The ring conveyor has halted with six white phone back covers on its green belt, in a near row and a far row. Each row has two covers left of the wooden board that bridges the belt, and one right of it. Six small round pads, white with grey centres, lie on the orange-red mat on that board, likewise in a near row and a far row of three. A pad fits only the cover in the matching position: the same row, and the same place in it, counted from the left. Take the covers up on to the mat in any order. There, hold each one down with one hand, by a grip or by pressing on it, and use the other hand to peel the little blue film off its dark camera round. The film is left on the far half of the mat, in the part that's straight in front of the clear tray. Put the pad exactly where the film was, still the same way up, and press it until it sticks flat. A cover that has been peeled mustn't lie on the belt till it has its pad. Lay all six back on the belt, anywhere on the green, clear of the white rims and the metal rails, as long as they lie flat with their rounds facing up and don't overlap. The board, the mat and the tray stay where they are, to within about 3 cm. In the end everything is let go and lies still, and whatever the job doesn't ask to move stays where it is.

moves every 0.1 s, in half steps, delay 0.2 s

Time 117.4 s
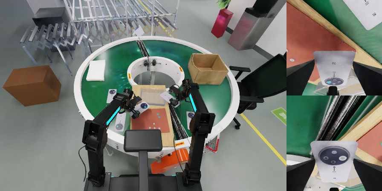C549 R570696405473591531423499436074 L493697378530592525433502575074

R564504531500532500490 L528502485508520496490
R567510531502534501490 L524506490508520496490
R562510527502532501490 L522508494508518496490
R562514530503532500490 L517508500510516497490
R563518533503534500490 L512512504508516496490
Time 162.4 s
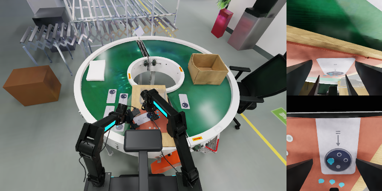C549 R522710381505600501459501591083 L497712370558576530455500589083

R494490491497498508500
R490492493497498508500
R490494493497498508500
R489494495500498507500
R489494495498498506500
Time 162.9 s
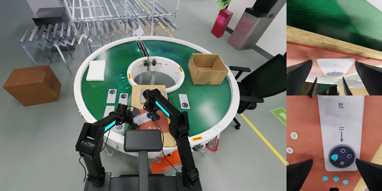C549 R524709380503600500460501592083 L497712370558576530454500589083

R490492497498498506500
R492494497
R496498495
R498498496
hold
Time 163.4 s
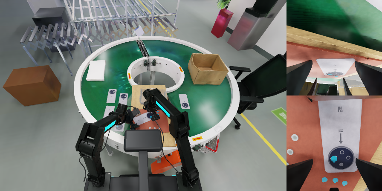C549 R523708379500600500460500592083 L497712370558576530454500589083

hold
hold
hold
L500504500
L499504502
L499504502
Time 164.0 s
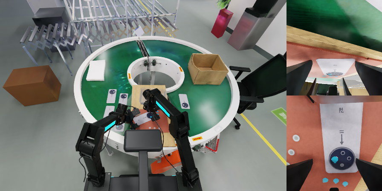C549 R523708379500600499460501592083 L497712370558576530454500589083

L500504500
L498504499
L500504500
hold
hold
hold
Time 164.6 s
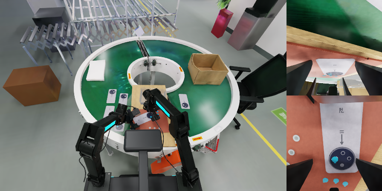C549 R523708379500600499460501591083 L497712370558575530454500589083

hold
R500500500502500501460 L500504500499500502475
R500502500500500500460 L500504500499500502475
R500502500500500500460 L497504498499500502486
R500504503500500500470 L497504498499500502485
R502504501500500500483 L497504498499500502485
R500504500500500500494 L497502498
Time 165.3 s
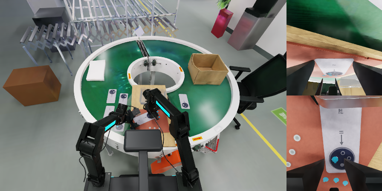C549 R523707379500600500460500591032 L498712370559575530454500589074

R503510502 L497502498
R505514504 L497504498
R506516505 L497502498
R505512504
R503512502
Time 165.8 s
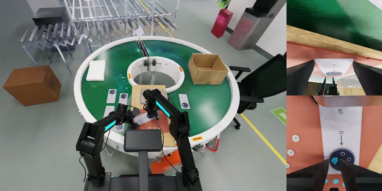C549 R523708379500600500459500591020 L498712370559575530454500589074

R502514501
R500512500
R500506500
hold
hold
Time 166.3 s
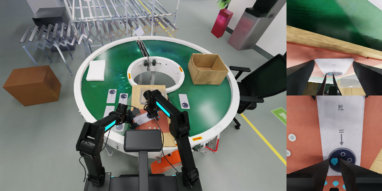C549 R523711380500600500460500591020 L498712370558575530454500589074

hold
hold
hold
R501504498
R501504498
R500504500
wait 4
R500502500500500500480
R500504500500500500480
R501504498498500499489
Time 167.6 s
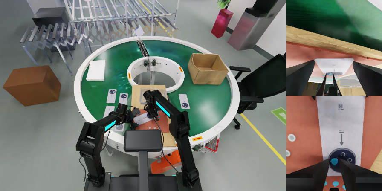C549 R523711380499600500460500591016 L498712370558575530454500589074

R501502498498500499489
R510486500498502499489
R516470502
R540468509500508500490
R567474516501512498490
R572478520503514500490
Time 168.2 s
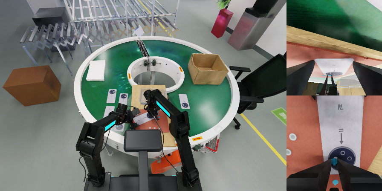C549 R525710380499600499460500592011 L497712370558575530454500589074

R548480512503508500490
R536488508503506500490
R533492509503504500490
R533492512503506500490
R528490513506506499490
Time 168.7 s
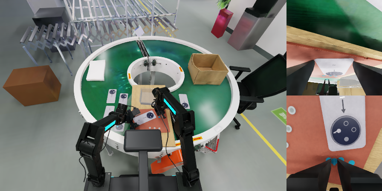C549 R537708383500600498468502595011 L497712370558575530454500589074

R523490509
R511488508
R505492506
R504498505
R504500505
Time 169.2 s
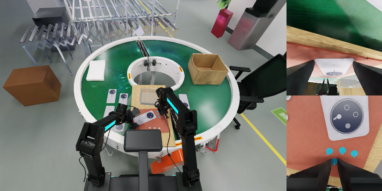C549 R542710384500600498472502596011 L497712370558575530454500589074

R503500507
R503500507
R504494508
R504494508
R503494507
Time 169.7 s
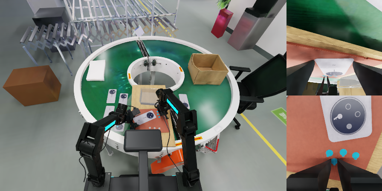C549 R543712384500600498472501596011 L497712370558575530454500589074

R503494507
R504494508
R503494507
R503494507
R503494507
R502496504
R500496497
R500496497
R500496497
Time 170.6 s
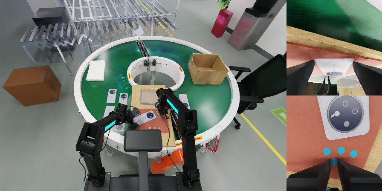C549 R543712385500600500472500596011 L497712370558575530454500589074

R500496497
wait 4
R500502500499502502514
R500502500499502502513
R496484492499502502509
R494468484
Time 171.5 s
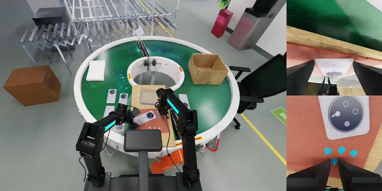C549 R543711385500600500472500596018 L497712370558575530454500589074

R490468459
R484476437
R484490447
R487496453
R487500446
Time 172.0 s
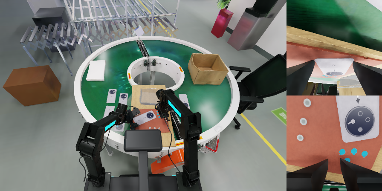C549 R542706376500600499472501596023 L497712370558575530454500589074

R485500445
R485502452
R488506462
R490508466
R493506483
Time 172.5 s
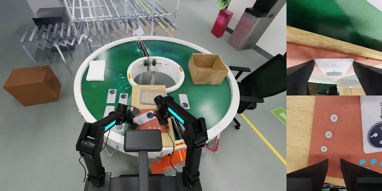C549 R539705364500600499472501596023 L497712370558575530454500589074

R495508487
R495512487
R495508489
R497510498
R499514502
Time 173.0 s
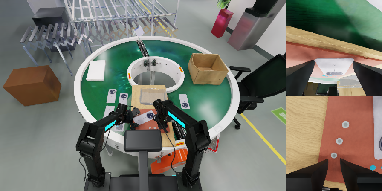C549 R538707357500600499472501596023 L497712370558575530454500589074

R499514502
R499514502
R499518502
R500514500
R500514500
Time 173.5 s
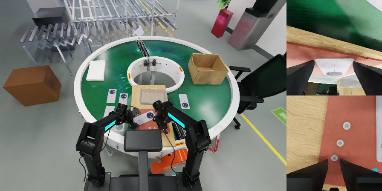C549 R538710357500600500472500596023 L497712370558575530454500589074

R499514502
R499510502
R500506500
R500506500
R500506500
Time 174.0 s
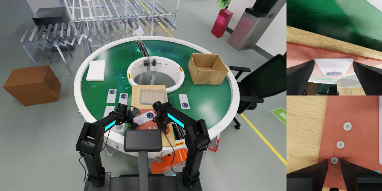C549 R538712357500600500472500596023 L497712370558575530454500589074

R500504500
hold
hold
R500502500498500499477
R500502500498500499477
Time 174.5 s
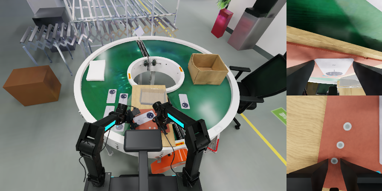C549 R538712357500600500473500596023 L497712370558575530454500589074

R501504496498500499489
R501502496498500499489
R500488497498500499489
R500472500
R485462524
R469460549
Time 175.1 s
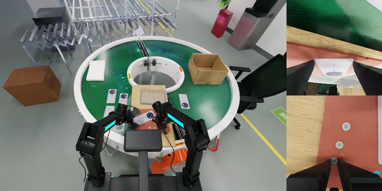C549 R538711357500600500473500596012 L497712370558575530454500589074

R473472545
R474482543
R471488548
R469490549
R481490530
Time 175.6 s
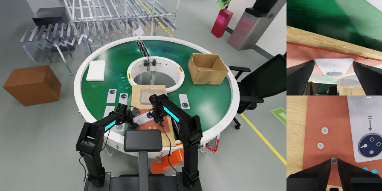C549 R532706368500600500473501596012 L497712370558575530454500589074

R485498524
R486504522
R486506522
R489502519
R490500517
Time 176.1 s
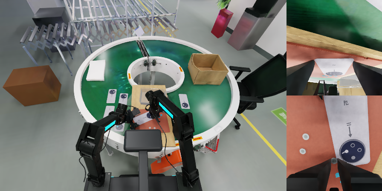C549 R527707375501600499473501596012 L497712370558575530454500589074

R491500516
R492500514
R492500514
R491498513
R494498508
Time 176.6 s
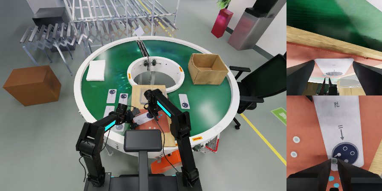C549 R525708379501600499473501596012 L497712370558575530454500589074

R498496503
R499494504
R499494504
R499494502
R499496502
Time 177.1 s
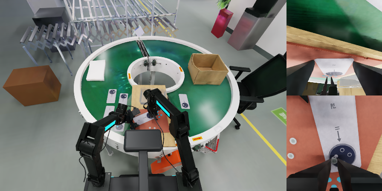C549 R524709380501600499473501596012 L497712370558575530454500589074

R500496503
R500496503
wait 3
R499504502
R497510500
R499516502
R499514502
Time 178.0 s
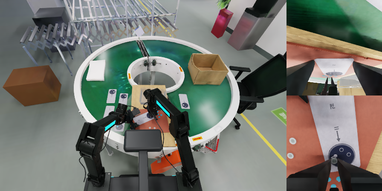C549 R524708380500600499473501596012 L497712370558575530454500589074

R497512500
R499514502
R499512502
R500508500
R500508500
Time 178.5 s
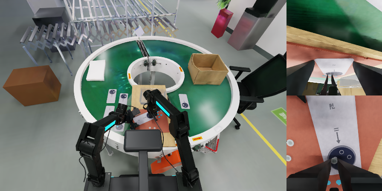C549 R523710380500600500473500596012 L497712370558575530454500589074

R500508500
R500506500
R500506500
R500506500
R500504500
hold
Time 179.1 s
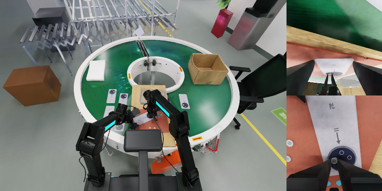C549 R523711380500600500473500596012 L497712370558575530454500589074

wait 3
R500504500502500501514
R500504500502500501509
R500502503500500500505
R500502507
R498486506
R498472506
R499474504
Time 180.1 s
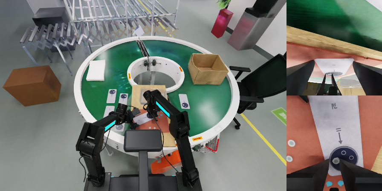C549 R524711379501600499473501596020 L497712370558575530454500589074

R504482498
R504490498
R501490498
R501490498
R503490500
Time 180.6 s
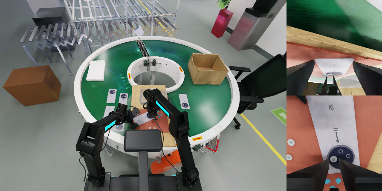C549 R523709380500600500473500596020 L497712370558575530454500589074

R502490501
R500492500
R500494500
R500496500
hold
hold
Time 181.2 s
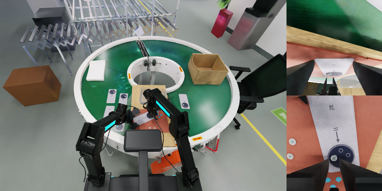C549 R523708380500600500473500596020 L497712370558575530454500589074

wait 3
R500500500500498500486
R500500500500498500486
R500506500500500500494
R500512500
R500516500
R499512502
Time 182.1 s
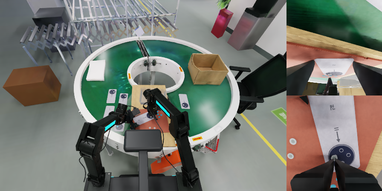C549 R523708380500600499472501596002 L497712370558575530454500589074

R498512503
R499516502
R499512502
R499508502
R500508500
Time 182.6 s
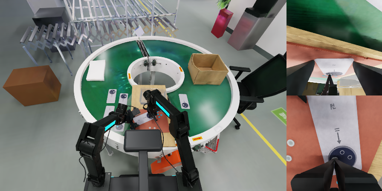C549 R523710380500600500472500596001 L497712370558575530454500589074

R500508500
R499508502
R499508502
R499508502
R499506502
R499508502
R499508502
R499508502
R499508502
R499508502
R499508502
R499506502
R499508502
R499508502
R499506502
R498496503501492498540 L502500501500500500514
R494484505501486498540 L500502500500500500510
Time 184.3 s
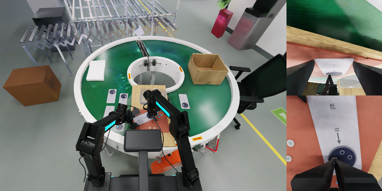C549 R523711380500600500473500596001 L497712370558575530454500589074

R482486514504474495540 L499484502498498499508
R474488516506464492540 L500466497496498499500
R483490503500472493537 L475464514490484503500
R496492495498486496521 L453466538489474505500
R505492494500496497507 L460478535493478503500
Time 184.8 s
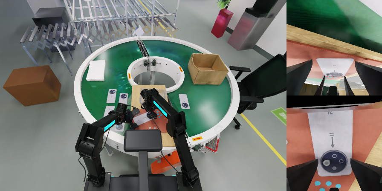C549 R519710383502600503459499591069 L496710370555578529452502588083

R505492496 L459488532490476503500
R504490498 L453490538489472505500
R502486501 L460490535492476504500
R500488500 L460494535490476503500
R501492498 L451494541489472505500
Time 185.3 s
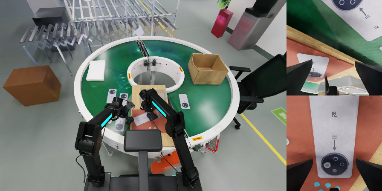C549 R519710382504600502456500590083 L484708377544584531435505576083

R501496498 L457494536493478503500
L458496534492476504500
L454498541489472505500
L460496535493476503500
L458498534492476504500
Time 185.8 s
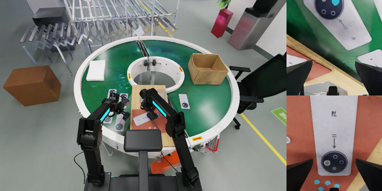C549 R519709382504600502455500589083 L473708384532590530422508562083

L451500541489472505500
L458500534492476504500
L457504533492474504500
L452504542489472505500
L458504534492476504500
